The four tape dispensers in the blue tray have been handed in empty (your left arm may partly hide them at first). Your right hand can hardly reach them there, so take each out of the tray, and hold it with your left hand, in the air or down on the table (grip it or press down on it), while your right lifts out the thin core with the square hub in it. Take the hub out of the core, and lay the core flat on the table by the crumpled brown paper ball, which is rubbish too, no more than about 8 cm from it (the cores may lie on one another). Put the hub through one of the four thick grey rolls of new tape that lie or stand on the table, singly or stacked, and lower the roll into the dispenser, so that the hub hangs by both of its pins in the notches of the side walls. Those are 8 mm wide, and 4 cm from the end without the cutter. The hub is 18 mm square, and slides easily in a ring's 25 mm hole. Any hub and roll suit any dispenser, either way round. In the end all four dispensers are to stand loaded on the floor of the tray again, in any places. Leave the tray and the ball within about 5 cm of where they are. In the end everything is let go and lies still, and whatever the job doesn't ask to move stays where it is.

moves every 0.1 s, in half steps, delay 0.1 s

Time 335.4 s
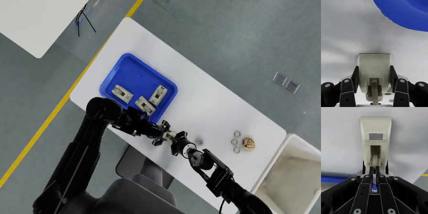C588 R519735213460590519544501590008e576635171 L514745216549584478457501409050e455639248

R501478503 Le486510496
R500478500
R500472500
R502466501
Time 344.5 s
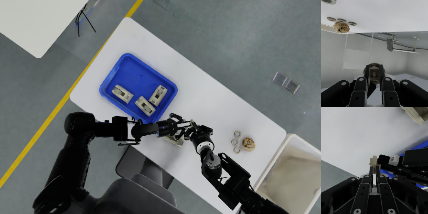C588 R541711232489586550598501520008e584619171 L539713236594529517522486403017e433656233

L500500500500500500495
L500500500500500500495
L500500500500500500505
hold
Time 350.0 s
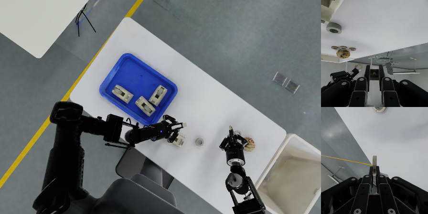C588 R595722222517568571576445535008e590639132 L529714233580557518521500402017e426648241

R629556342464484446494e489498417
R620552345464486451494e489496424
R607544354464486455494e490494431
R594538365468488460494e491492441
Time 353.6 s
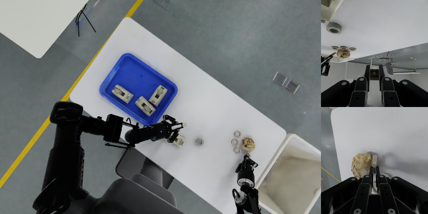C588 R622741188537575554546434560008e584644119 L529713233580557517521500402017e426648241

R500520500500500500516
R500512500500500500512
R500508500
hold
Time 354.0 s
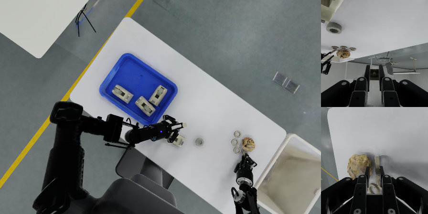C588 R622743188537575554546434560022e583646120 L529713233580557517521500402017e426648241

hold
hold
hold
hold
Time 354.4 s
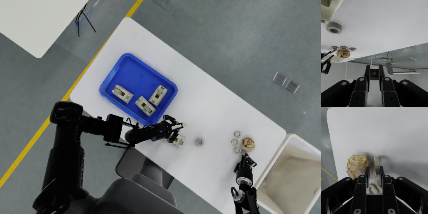C588 R622744188537575554546434560022e583646121 L529713233580557517521500402017e426648241

R496488495
R492480490
R489470487
R490466478
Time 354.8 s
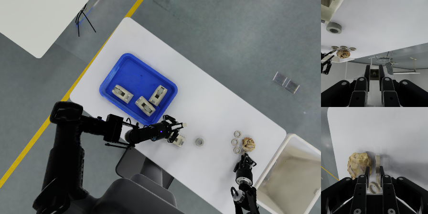C588 R621743188537575555546434560022e583646120 L529713233580557517521500402017e426648241

R492462479498500499518
R493458480498500499518
R494456483498502499511
R498454485
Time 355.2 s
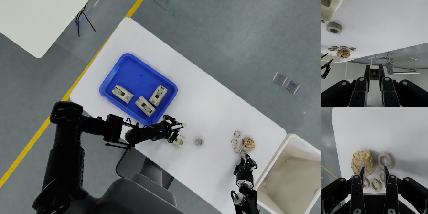C588 R620738187537575555545434560039e585642116 L529713233580557517521500402017e426648241

R498454487
R500452488
R499452490
R499452490
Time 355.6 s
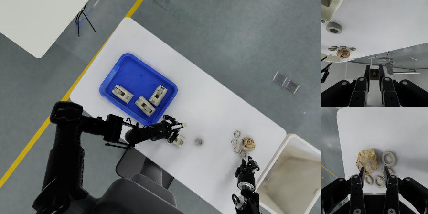C588 R620734186537575555545433559039e586639114 L529713233580557517521500402017e426648241

R499462490
R501474491
R501484491
R501490491
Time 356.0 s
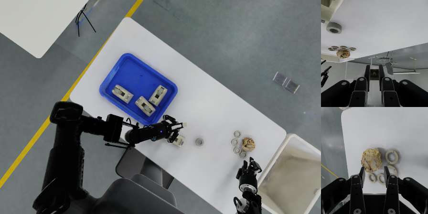C588 R620729186538575555545433559039e588636112 L529713233580557517521500402017e426648241

R501494491
R501496494
R501498494
R500500496
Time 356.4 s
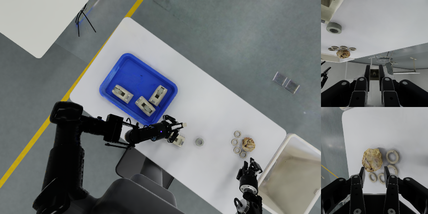C588 R620728185538575555545434559039e588635111 L529713233580557517521500402017e426648241

hold
hold
hold
hold
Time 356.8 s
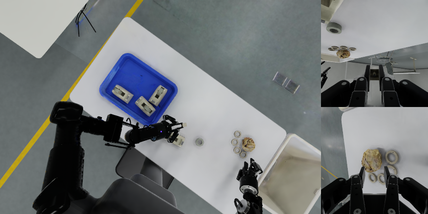C588 R620728185538575554546434560039e588635111 L529713233580557517521500402017e426648241

R486508503503502507500e497506501
R446530512508508526500e489520503
R389554527514518550500e475540506
R323576544525530580500e459564510
R266582561532544603500e441582514
R301566554527538588500e449570512
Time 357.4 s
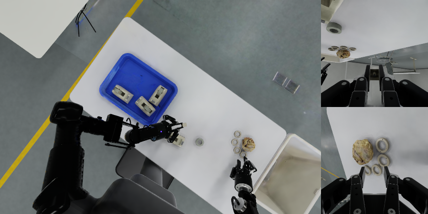C588 R606736187525579556564443551039e585639111 L529713233580557517521500402017e426648241

R277552565532546598500e437576512
R269536575534552604500e426578512
R265520582535558609500e418578512
R287506580534558604500e418572512
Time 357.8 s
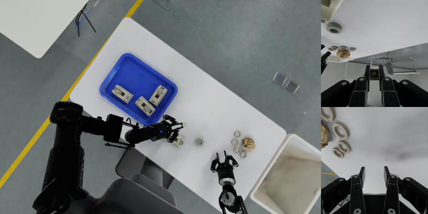C588 R583742193508578562587464535039e579647113 L529713233580557517521500402017e426648241

R331496569526550585500e431556510
R382494551520536561500e449540507
R424494534511524539500
R454494522509516524500
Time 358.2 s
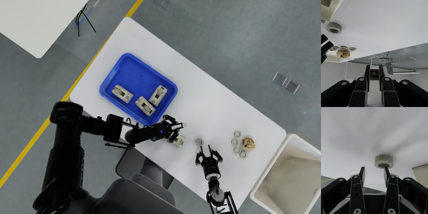C588 R561743201494571570599495513039e571654114 L529713233580557517521500402017e426648241

R473496514505510515500
R483498509504506509500
R490498506501504505500
R495498504
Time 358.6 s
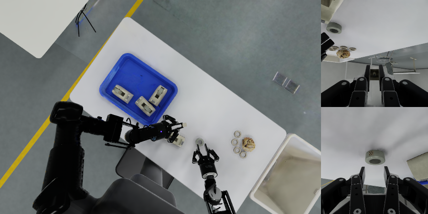C588 R558743202492570571600501510039e570655114 L529713233580557517521500402017e426648241

hold
hold
hold
hold
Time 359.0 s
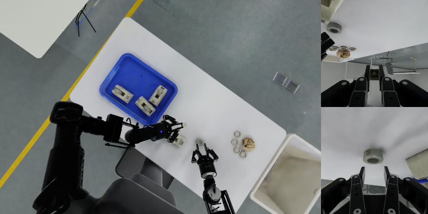C588 R557743203492569572600502508039e569655114 L529713233580557517521500402017e426648241

R503500499501498498523
R503500499501498498523
R503500499501498498514
hold
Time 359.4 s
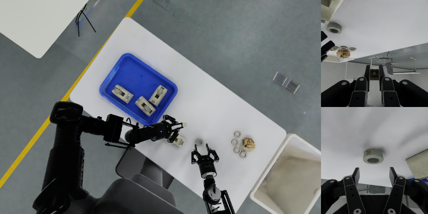C588 R557743203492569572600502509061e569655114 L529713233580557517521500402017e426648241

hold
hold
hold
R499506502
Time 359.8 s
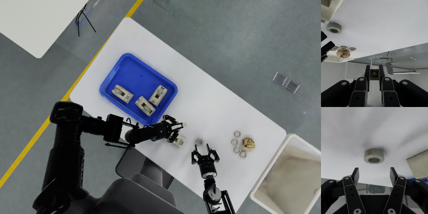C588 R557743203492569572600501509062e569655114 L529713233580557517521500402017e426648241

R498510503
R499518509
R496524514
R494530518
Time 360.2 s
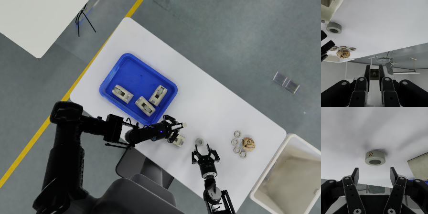C588 R558744203493569572600501509062e569656115 L529713233580557517521500402017e426648241

R496532519
R494530518
R495528516
R495524513
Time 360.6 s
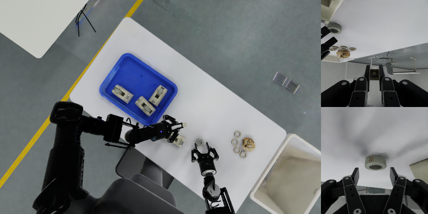C588 R558748204493569572600501509062e568657118 L529713233580557517521500402017e426648241

R495522513
R494516510
R495512509
R494506506499502502460
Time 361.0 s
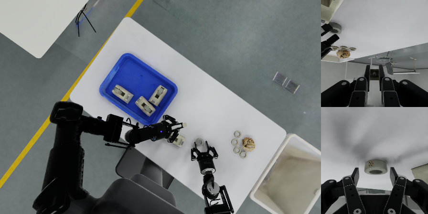C588 R558750205493569572600501509062e567658120 L529713233580557517521500402017e426648241

R494504506499502502460
R495502504500502500460
R495502504500502500460
R496502502500502500460
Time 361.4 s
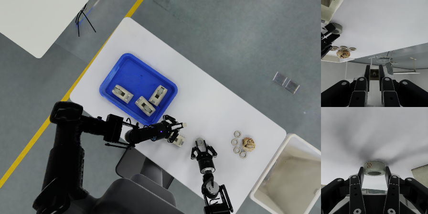C588 R557751206492569572600501509043e566659120 L529713233580557517521500402017e426648241

R499502502500500500460
R500492500
R501484498
R501476498
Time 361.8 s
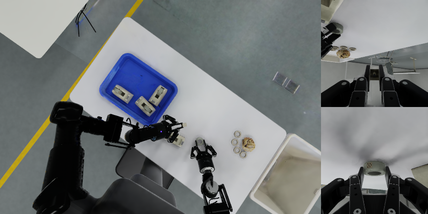C588 R557751206493569572600501509043e566659121 L529713233580557517521500402017e426648241

R501468498
R502464497
R502462497
R502470497502468469490
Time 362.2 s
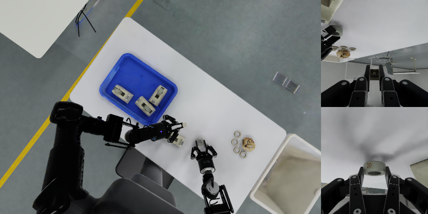C588 R557748206492569572600501509043e567658119 L529713233580557517521500402017e426648241

R502478497506436436490
R501484498509406407490
R502486501512386386490
R503490502514372375490
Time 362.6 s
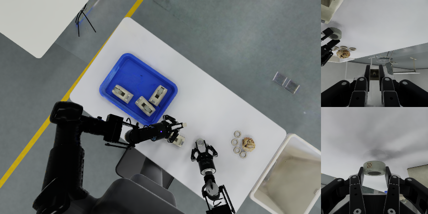C588 R558746206492570571594482529043e571656120 L529713233580557517521500402017e426648241

R502490501513366368490
R502492501513360364490
R503492502515358362490
R503490502516356360490
